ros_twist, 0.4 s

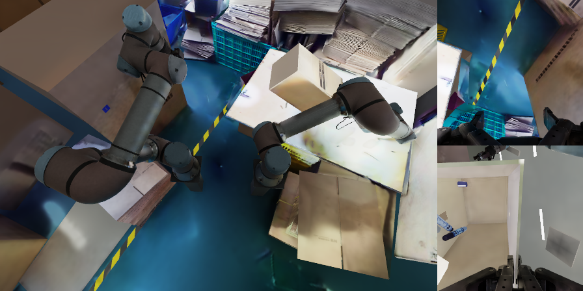R 459 -597 210, 54 69 48, -8 -53 84, 4. L 379 282 416, 46 -1 -89, 0 100 -2, 87. Camera -314 -13 1019, 42 6 -90, 8 -100 -4

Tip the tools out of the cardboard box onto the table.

right_twist: {linear: {x: -0.003, y: -0.022, z: 0.051}, angular: {x: 0.25, y: -0.04, z: 0.01}}
right_gripper: {position: 0.000}
left_twist: {linear: {x: 0.000, y: 0.000, z: 0.000}, angular: {x: 0.00, y: 0.00, z: 0.00}}
left_gripper: {position: 0.087}
